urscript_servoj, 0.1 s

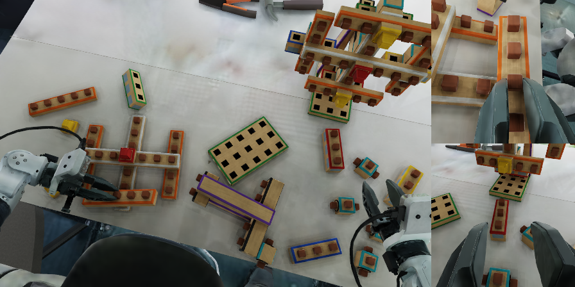R joints -33 -107 83 -15 96 -44 11, 296 -278 142, 90 29 -32, 30 -95 -1, 39. L joints -9 76 -25 19 -53 -14 -85, 186 207 53, 2 -90 -44, -96 -15 25, 13. Camera 90 -33 687, 37 9 -92, 24 -97 0
servoj([-0.5783, -1.8720, 1.4449, -0.2673, 1.6674, -0.7616, 0.1997]) # right
rq_move(134) # right
servoj([-0.1644, 1.3340, -0.4362, 0.3327, -0.9264, -0.2523, -1.4803]) # left
rq_move(215) # left

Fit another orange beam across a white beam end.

servoj([-0.1452, 1.3479, -0.4408, 0.3004, -0.9311, -0.2595, -1.4574]) # left
rq_move(255) # left
